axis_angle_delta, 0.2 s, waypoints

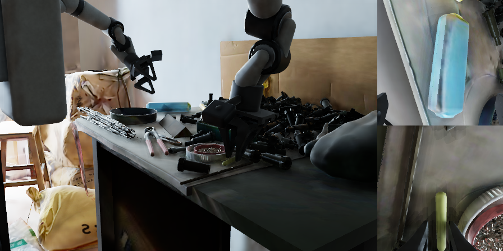R 278 -257 18, -7 16 -99, -32 93 17, 17. L 471 383 88, 30 -68 -67, -34 -73 59, 89. Camera -178 -750 210, 57 80 -20, 82 -58 0

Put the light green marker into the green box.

right position: 0.0 0.1 -0.4; rotation: 0.97 0.03 -0.24 0.2; gripper: 1.8
left position: 0.0 0.0 0.0
